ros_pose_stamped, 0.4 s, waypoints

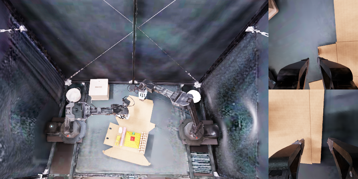R 276 -83 35, -13 5 -99, 97 -21 -13, 41. L 119 134 59, 17 35 -92, -36 -85 -39, 16. Camera -224 7 1250, 43 -1 -90, 1 -100 2
right_pose: {position: {x: 0.2755, y: -0.0832, z: 0.0352}, orientation: {x: -0.777, y: -0.626, z: 0.034, w: 0.059}}
right_gripper: {position: 0.0413}
left_pose: {position: {x: 0.1189, y: 0.1336, z: 0.0591}, orientation: {x: -0.959, y: 0.198, z: -0.049, w: 0.194}}
left_gripper: {position: 0.0158}

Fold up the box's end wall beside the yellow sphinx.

right_pose: {position: {x: 0.2711, y: -0.0854, z: 0.0144}, orientation: {x: -0.778, y: -0.624, z: 0.047, w: 0.059}}
right_gripper: {position: 0.0417}
left_pose: {position: {x: 0.0697, y: 0.1724, z: 0.0752}, orientation: {x: -0.903, y: 0.415, z: -0.065, w: 0.095}}
left_gripper: {position: 0.0161}
